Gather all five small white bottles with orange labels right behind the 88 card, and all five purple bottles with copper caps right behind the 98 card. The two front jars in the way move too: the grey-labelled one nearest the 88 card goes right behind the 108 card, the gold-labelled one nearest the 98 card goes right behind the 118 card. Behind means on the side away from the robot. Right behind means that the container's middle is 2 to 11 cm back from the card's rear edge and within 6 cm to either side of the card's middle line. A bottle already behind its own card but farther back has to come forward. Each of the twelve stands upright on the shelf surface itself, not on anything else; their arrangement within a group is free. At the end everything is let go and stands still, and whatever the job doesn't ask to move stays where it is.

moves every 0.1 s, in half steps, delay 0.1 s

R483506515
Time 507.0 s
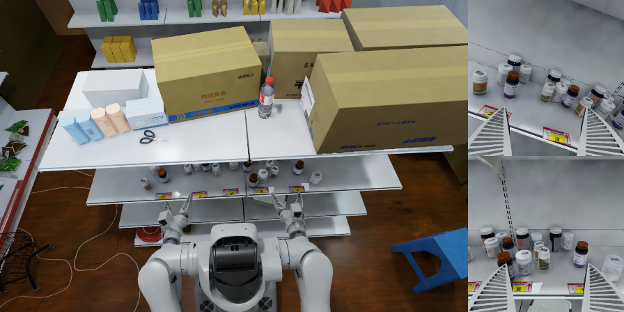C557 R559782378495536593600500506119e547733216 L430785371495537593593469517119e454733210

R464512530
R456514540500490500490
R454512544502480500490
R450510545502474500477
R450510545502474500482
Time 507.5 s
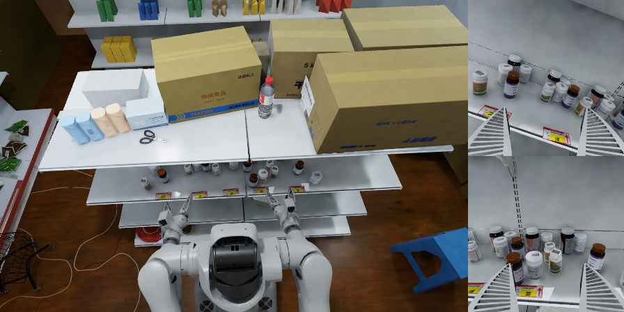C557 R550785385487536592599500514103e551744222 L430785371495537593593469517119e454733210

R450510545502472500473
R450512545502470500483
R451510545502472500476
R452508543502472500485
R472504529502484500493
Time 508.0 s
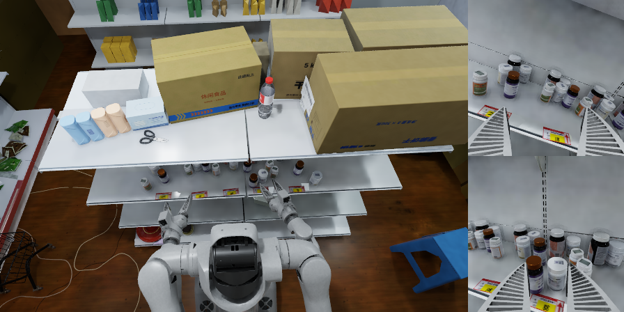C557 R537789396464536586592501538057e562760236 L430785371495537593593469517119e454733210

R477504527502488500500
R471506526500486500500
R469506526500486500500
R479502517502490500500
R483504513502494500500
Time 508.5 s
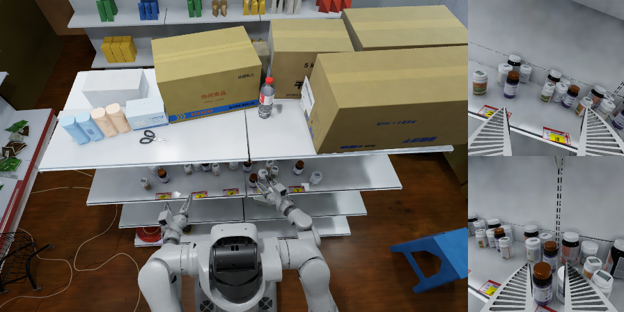C557 R531790402455535582587500549053e568768247 L430785371495537593593469517119e454733210

R483504513500494500500
R485504513
R487504511500496500500
R489506509500496502500
R490506507500496500500
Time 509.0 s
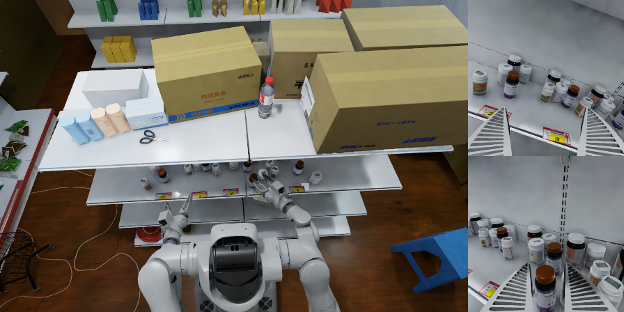C557 R528792404452535580586500552053e569770252 L430785371495537593593469517119e454733210

R490502507502496500500
R490500507502496500500
R492502508
R494500506
R498498502
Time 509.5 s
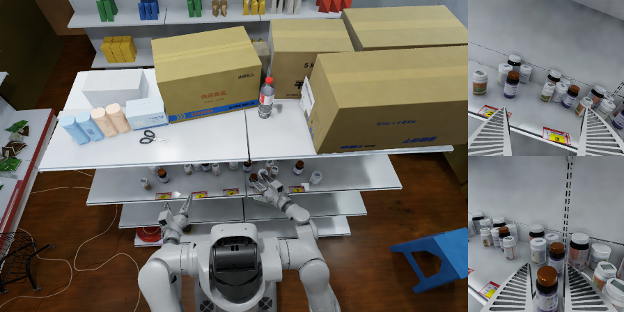C557 R526793406450535579584500554053e570771254 L430785371495537593593469517119e454733210

hold
hold
R491512512
R485526523
R487528527
R491524528
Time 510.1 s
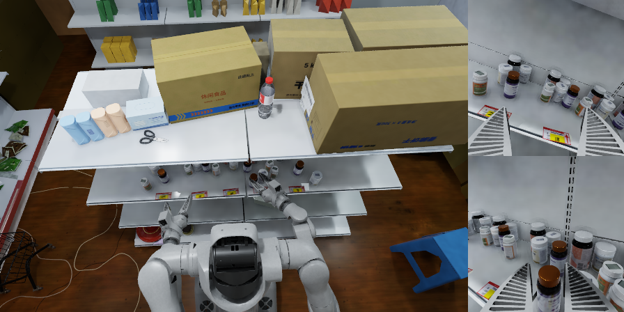C557 R524796408449535579584500554053e569772256 L430785371495537593593469517119e454733210

R493518522
R493514518
R495508512
R500504508
R502502504500500500494
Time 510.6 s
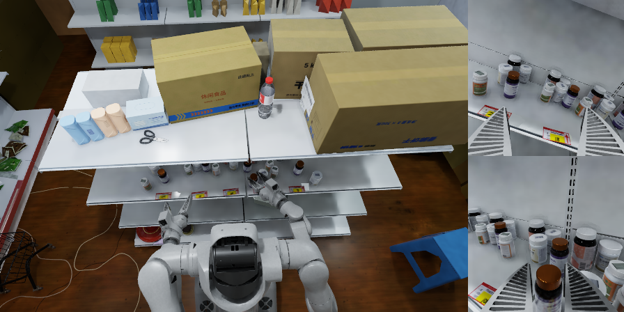C557 R522801412449535579584500554053e568774260 L430785371495537593593469517119e454733210

R500500502500500500494
R500500502500500500488
R500500502500500500488
R500500502500500500488
R500500500500500500488
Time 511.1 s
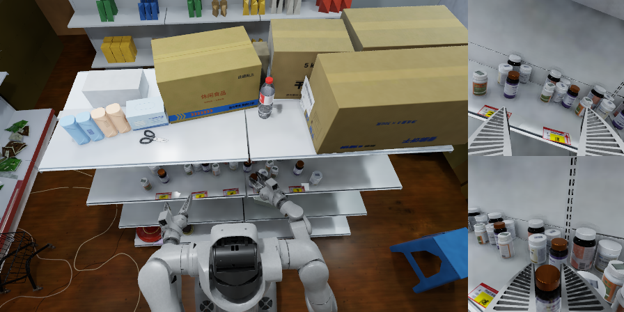C557 R522801413449535579584500554040e568774260 L430785371495537593593469517119e454733210

R500500500500500500494
R500500500500500500494
R500470500500500500494
R500440500500500500504
R500452502
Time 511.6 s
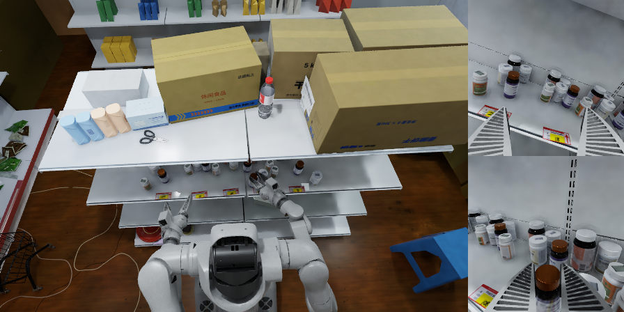C557 R522797412449535579584500554040e568774260 L430785371495537593593469517119e454733210

R500484500
hold
hold
R511498479500504500500
R522500459500508500500
R543504454500512502500
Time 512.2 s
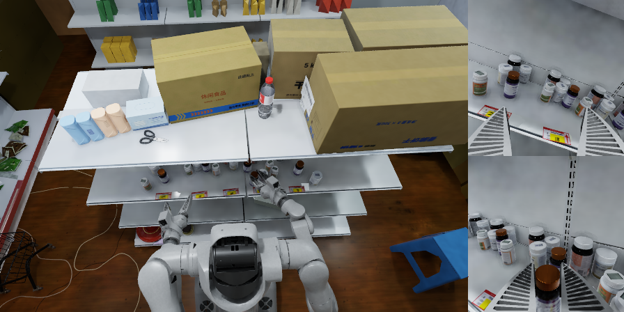C557 R523793410450534580585500553040e568773259 L430785371495537593593469517119e454733210

R560508459500516500500
R568508474498520500500
R573508486498520500500
R576506502500522500500
R573504512500524502500
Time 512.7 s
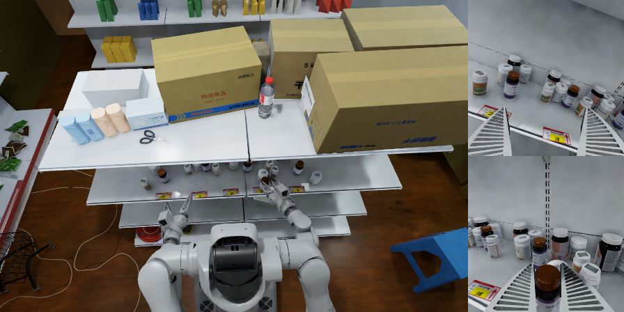C557 R538794404463535586592499540040e564768246 L430785371495537593593469517119e454733210

R573504520500524502500
R571506524500524500500
R568506532500524500500
R568504536500522500500
R566502544500522500500
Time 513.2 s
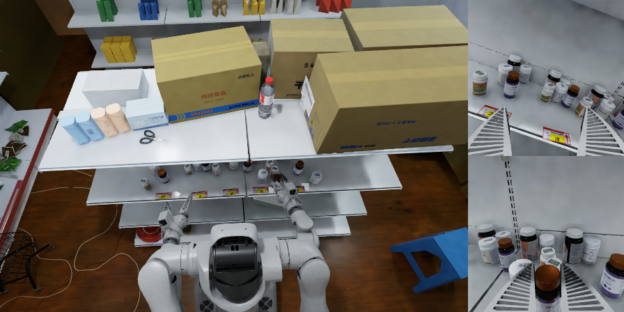C557 R555795410480534592598500521040e558769248 L430785371495537593593469517119e454733210

R563502549500522500500
R553502555500520500500
R545502560500518500500
R522500539500512500500
R514498539502508500500
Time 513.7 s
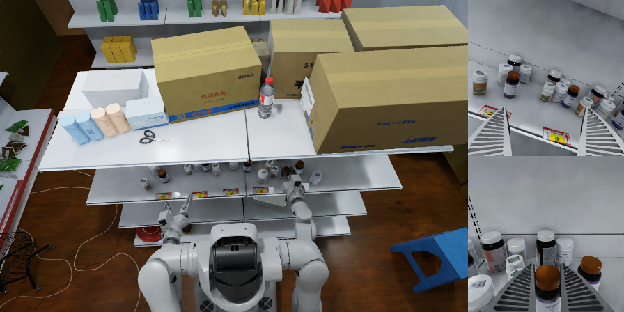C557 R568796422496535594600500504040e554775260 L430785371495537593593469517119e454733210

R514502543500508500500
R514502543500510500500
R508498528500506500500
R505502522
R507506522500504500500
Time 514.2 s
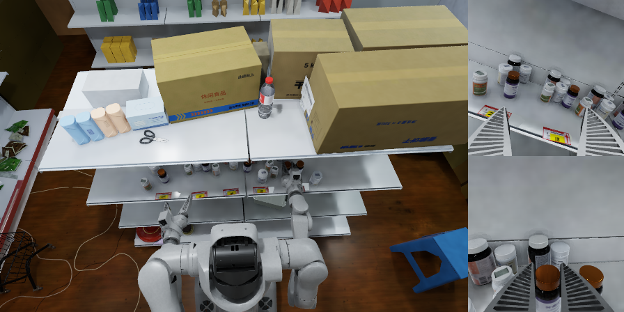C557 R571797431501535594600500499040e552778269 L430785371495537593593469517119e454733210

R507508520
R503506516
R503502514
R501500512
R502504508
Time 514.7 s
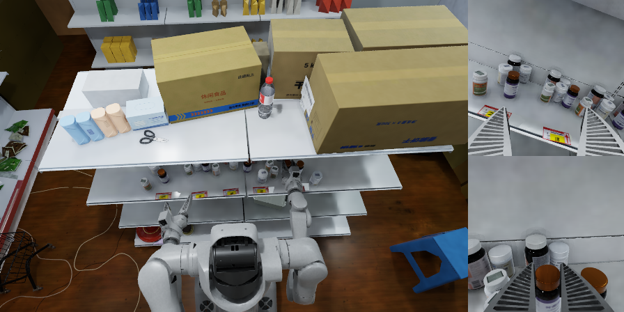C557 R572799434502535594600501497040e552779272 L430785371495537593593469517119e454733210

R502506504
R502508502
R502508500
R502504500500502498516
R500502498500502498516
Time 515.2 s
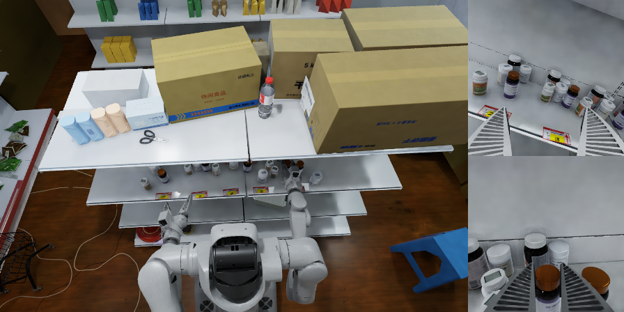C557 R572800435503535594600500497042e552779273 L430785371495537593593469517119e454733210

R500502498500500500511
hold
hold
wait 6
R499484486
R500468470
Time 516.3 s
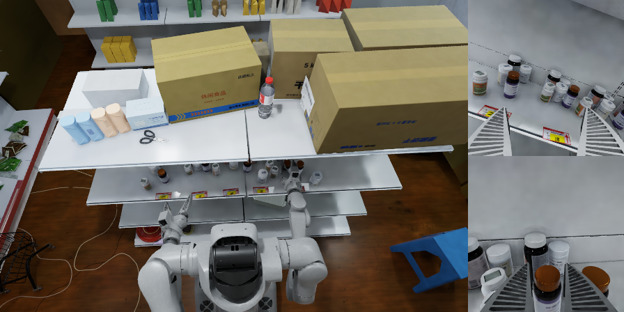C557 R572800435503535594600500497053e551779273 L430785371495537593593469517119e454733210

R507466472496504500500
R515474481492506500500
R535482484490512501500
R547486486488514501500
R530492494492510502500
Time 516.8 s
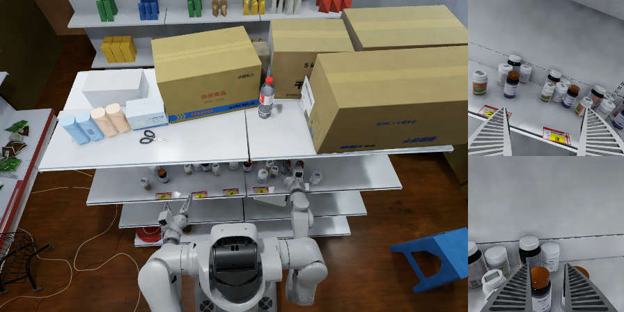C557 R577794429508540591600500491053e551779273 L430785371495537593593469517119e454733210

R526492495494508502505
R530496492492510502505
R528496494492510502500
R522494495494508502500
R516494497
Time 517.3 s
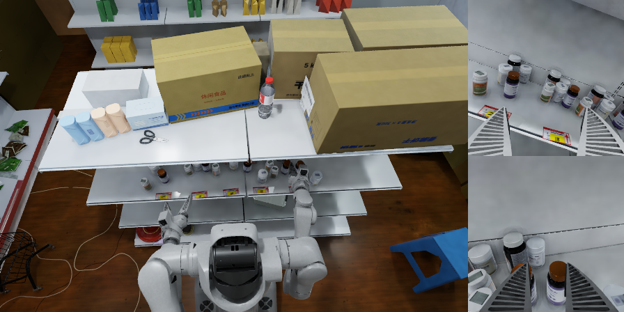C557 R584794426514547587599500484056e549780279 L430785371495537593593469517119e454733210

R514498501498504500500
R512502503
R514504503496504500500
R514504503
R514502503
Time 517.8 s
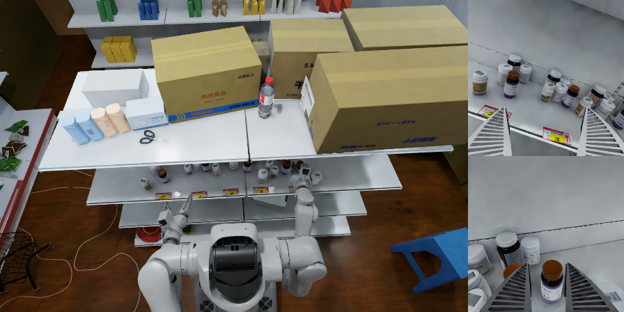C557 R587794426516549586598500481056e549780282 L430785371495537593593469517119e454733210

R512504503498504500500
R506502502
R504500502
hold
hold
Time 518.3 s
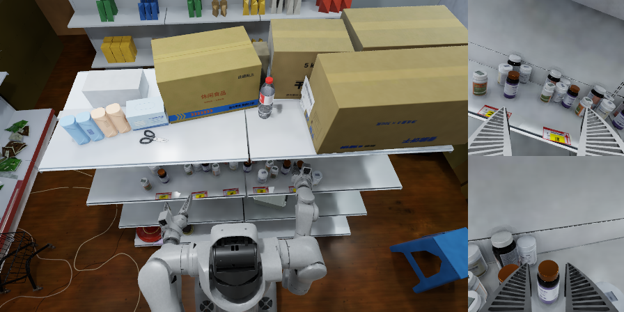C557 R588795427518550585598500479057e549780284 L430785371495537593593469517119e454733210

hold
hold
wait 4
R503514512
R505526522
R504526528
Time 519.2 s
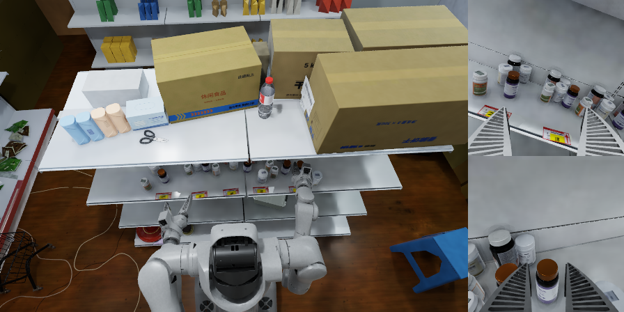C557 R589797428518550584598500479057e549780285 L430785371495537593593469517119e454733210

R504524528
R505518522
R503512518
R501504514
R499500510
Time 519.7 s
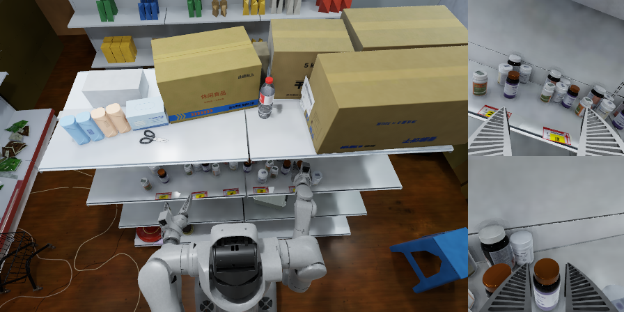C557 R590803433519551584598500479057e549780287 L430785371495537593593469517119e454733210

R498496506500498500494
R498496504500498500494
R498498502500500500488
R500498502502500500488
R500498500502500500488
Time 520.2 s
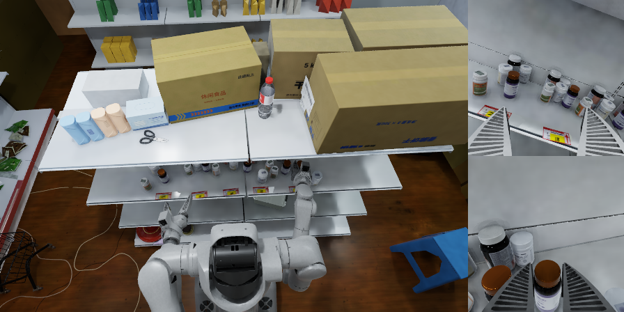C557 R590803434518551584598500479044e550780288 L430785371495537593593469517119e454733210

R500500500500500500488
R498500498500500500494
R500500500500500500494
R500470500500500500494
R500440500500500500504
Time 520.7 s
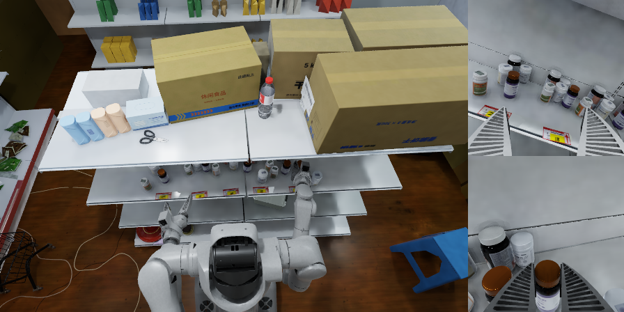C557 R590802433518551584598500479040e550780288 L430785371495537593593469517119e454733210

R502450504
R502478504
R502496500
R502496500
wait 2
R518506507
R527514511
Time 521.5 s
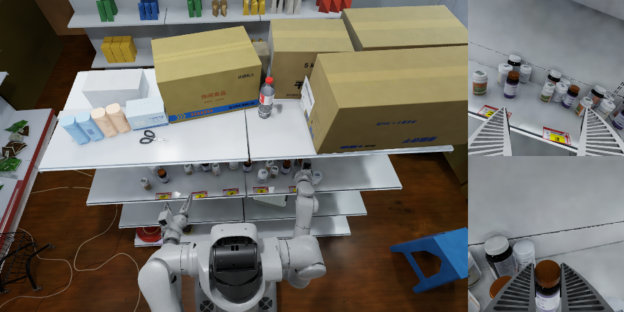C557 R591796434518550584598500479040e550780292 L430785371495537593593469517119e454733210

R519510511
R513508511
R512510509
R512512509
R510510507
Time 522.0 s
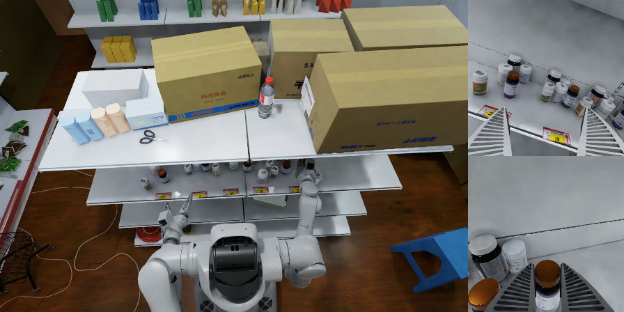C557 R596799436519551584598500479040e553780293 L430785371495537593593469517119e454733210

R508508504
R504504504
R500508502
R498510502
R498512500
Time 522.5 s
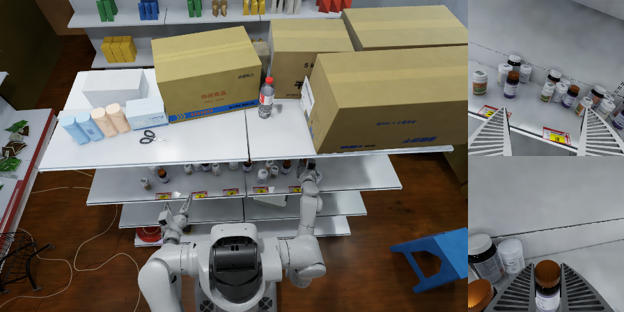C557 R598801437519550584598500479040e554780292 L430785371495537593593469517119e454733210

R496514500
R496510500500498500515
R496506498500498500515e508500494
R496504498500498500511
R500504498
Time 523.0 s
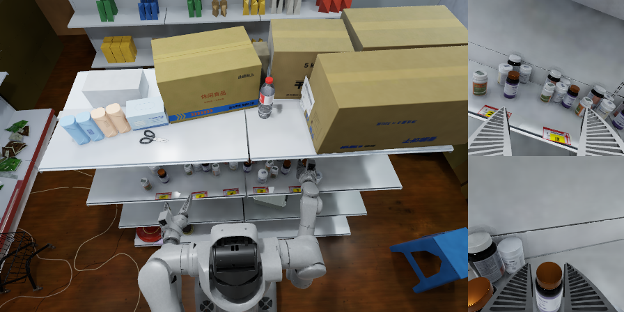C557 R597802437518550585598500479053e554781292 L430785371495537593593469517119e454733210

R498504498
R498504498
hold
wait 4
R493488480
R486474457
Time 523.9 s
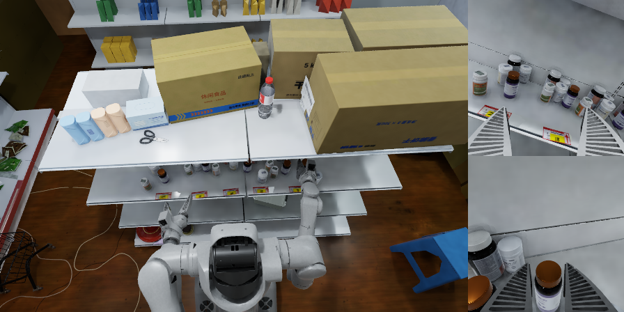C557 R597802436518550585598500480053e555780290 L430785371495537593593469517119e454733210

R473480444498498500505
R465492442498496500505
R447500451498492502509
R438502461498492502507
R433502470498490500510
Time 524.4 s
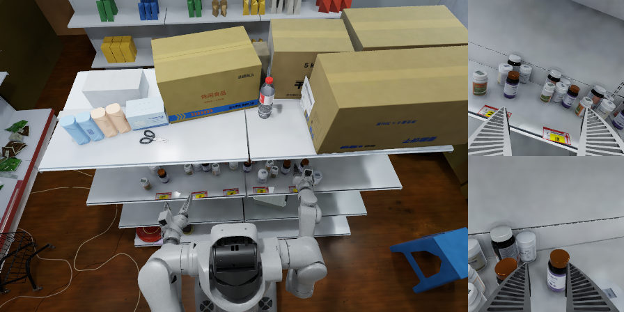C557 R587797425514550586599500484061e552780280 L430785371495537593593469517119e454733210

R435502475500490500507
R439500477500490498508
R439498479500490498506
R437498481500488498500
R437500483500488498500
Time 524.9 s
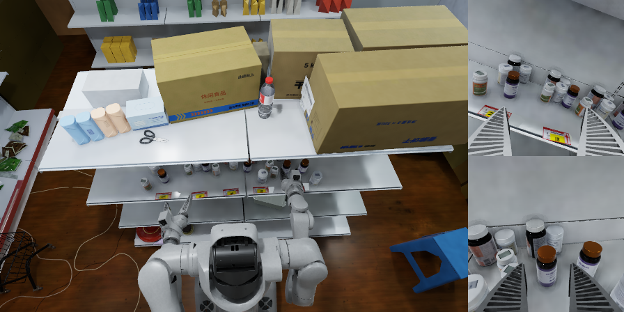C557 R569798419505550586600500494071e550778270 L430785371495537593593469517119e454733210

R439500485500488498500
R439498485500488500500
R439498483500488500500
R441498483500488498500e517496483
R466498490500494498500e517498491
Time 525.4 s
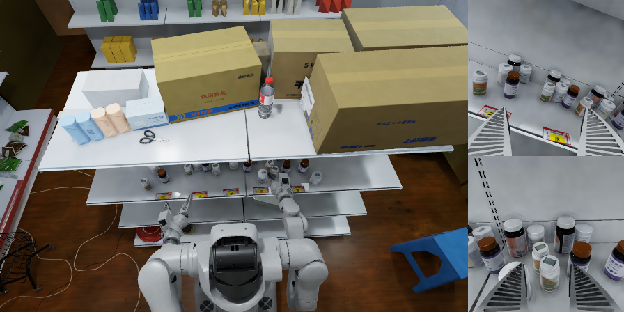C557 R552798415495550586600501506071e551776264 L430785371495537593593469517119e454733210

R470496492500494498500
R466496492500494498500
R468498492500494500500
R478500493
R486500495
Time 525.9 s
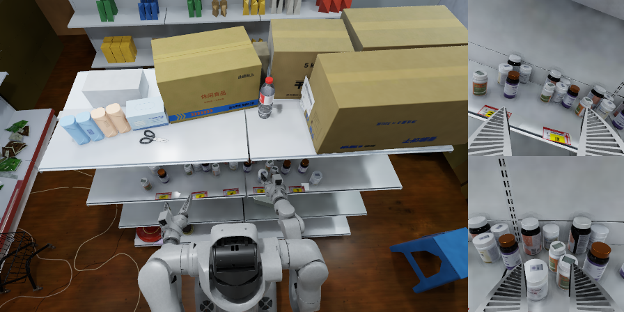C557 R543797413490550586599501511072e553776262 L430785371495537593593469517119e454733210

R490502499500498498500
R490502501
R492502502
R494500504502498500500
R494500506
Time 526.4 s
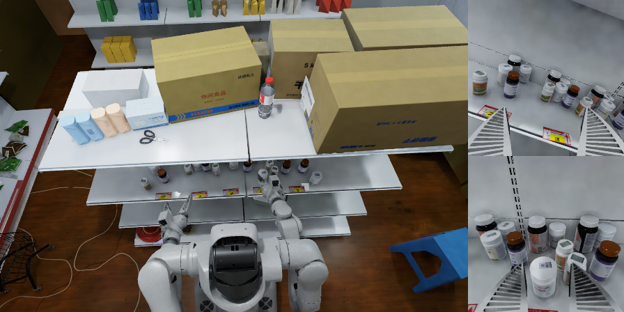C557 R539798413489550586599500513072e553776261 L430785371495537593593469517119e454733210

R492504504
R490504501500498498500
R498500502
R502498504
R504498504
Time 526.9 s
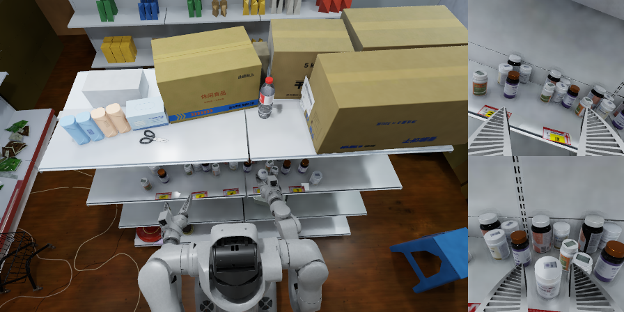C557 R537799413488550585599500514072e554775261 L430785371495537593593469517119e454733210

R504496504
R504496504
R504496504
R502496502
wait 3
R497512514
R497526526
